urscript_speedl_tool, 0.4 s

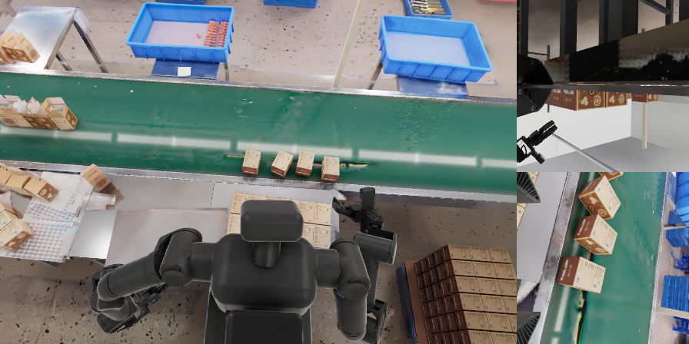R 381 1135 537, -17 58 80, 98 0 20, 108. L -321 1340 262, 75 0 66, -1 -100 1, 2. Camera 1343, 1 87 49, 100 -1 0

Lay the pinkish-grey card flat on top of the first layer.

speedl(in_tool([0.000, 0.000, 0.000, 0.00, 0.00, 0.00]), a=5) # right
rq_move(0) # right
speedl(in_tool([0.014, 0.118, 0.007, -0.04, 0.02, 0.02]), a=5) # left
rq_move(255) # left
